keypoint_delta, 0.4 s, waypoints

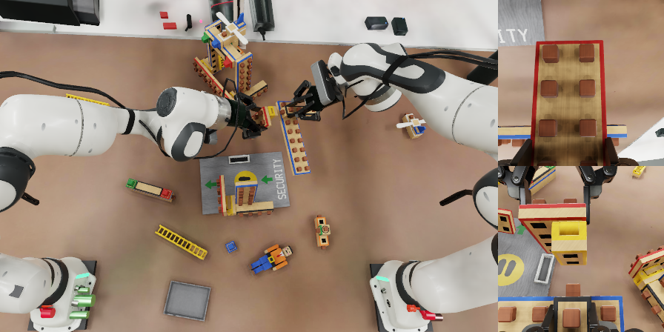R 172 893 533, -72 70 -5, -21 -15 96, 32. L 75 875 489, 68 68 26, -21 -16 97, 63. Camera 1117, 4 93 35, 100 -4 0

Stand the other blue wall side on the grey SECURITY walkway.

R501499501494496531508506471 L509504507509505461493492538
